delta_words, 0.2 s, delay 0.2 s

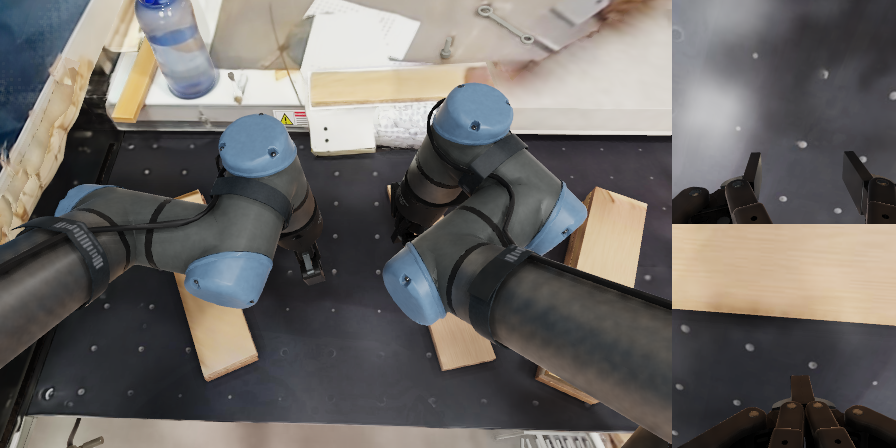R 96 649 341, -15 99 3, 27 7 -96, 0. L -50 651 302, 12 99 3, -26 0 96, 57. Camera 752, -2 87 49, 100 2 0

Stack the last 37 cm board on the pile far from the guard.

R right 121 down 19 away 2 tipnear 4 cw 3 tipleft 1 close 1 L right 125 down 18 away 12 tipaway 1 cw 4 tipright 2 open 1
